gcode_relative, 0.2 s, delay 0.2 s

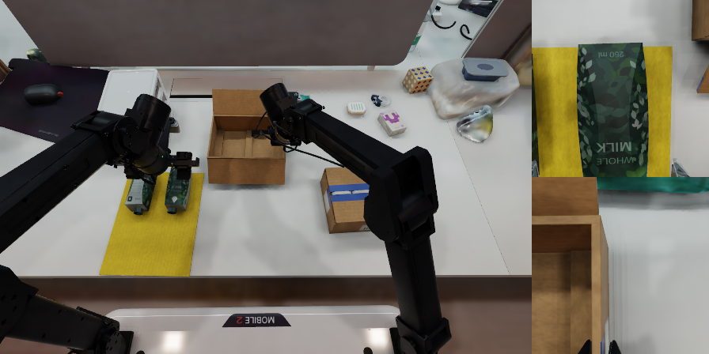R 503 -63 62, 53 -1 -85, -2 -100 0, 9. L 354 217 118, 30 0 -95, -2 -100 0, 60. Camera 0 -4 704, 50 -1 -86, -1 -100 1

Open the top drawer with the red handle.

T1 G91 G1 X-0.1 Y0.1 Z5.5 A0.0 B0.0 C0.0 S25.6
T2 G91 G1 X10.0 Y21.7 Z20.6 A0.0 B-6.9 C1.1 S41.5
